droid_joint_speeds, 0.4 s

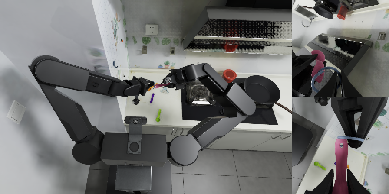R joints -96 52 64 -107 -100 56 67, 330 -125 531, 10 67 -74, 84 33 42, 20. L joints -33 -162 53 129 -14 -10 -20, 336 -61 530, 50 -77 -40, 70 63 -34, 6. Camera -185 -45 1271, 51 1 -86, 5 -100 1

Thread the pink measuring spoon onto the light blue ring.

[0.03, -0.01, -0.01, 0.00, 0.04, 0.00, -0.02, 0.91, 0.00, 0.00, 0.00, 0.00, 0.00, 0.00, 0.00, 1.00]
